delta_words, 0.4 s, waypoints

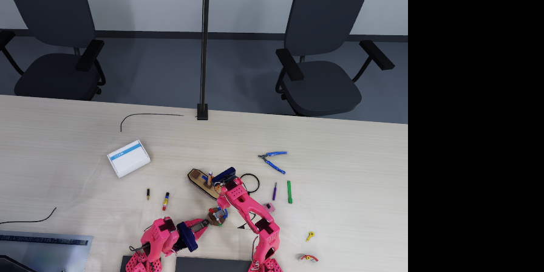R 105 822 282, 3 100 -2, -78 1 -62, 11. L 18 860 226, 77 43 48, 53 0 -85, 19. Camera 878, 2 82 57, 100 -3 0

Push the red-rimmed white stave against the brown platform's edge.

R right 73 up 10 away 16 tipaway 1 cw 24 close 1 L down 1 near 3 tipaway 0 close 19
